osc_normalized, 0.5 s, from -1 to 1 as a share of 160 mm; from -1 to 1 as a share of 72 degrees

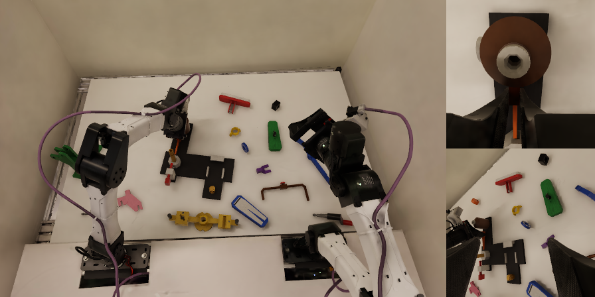R 261 -258 277, 91 5 -41, -24 -75 -62, 82. L 424 128 39, 46 -6 -89, -17 -99 -2, 11. Camera -169 -24 945, 51 -1 -86, -4 -100 -1

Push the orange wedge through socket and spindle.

[0.000, 0.000, 0.000, 0.000, 0.000, 0.000, -1.00, -0.025, 0.006, -0.006, 0.000, 0.000, 0.000, 1.00]
